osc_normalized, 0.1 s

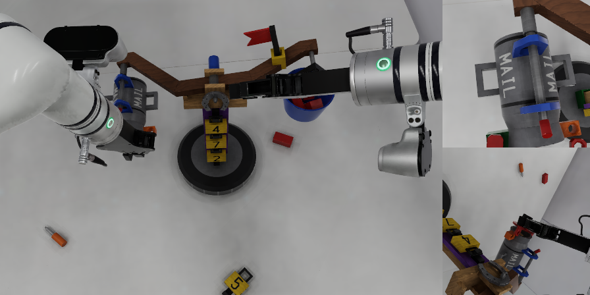R 397 -95 360, 33 81 -48, -41 58 70, 27. L 417 68 194, 19 -19 -96, -21 -97 15, 0. Camera 93 -28 799, 46 -5 -89, -11 -99 0

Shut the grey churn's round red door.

[0.000, 0.000, 0.000, 0.000, 0.000, 0.000, 0.20, 0.020, -0.011, -0.001, -0.014, 0.011, 0.079, 1.00]
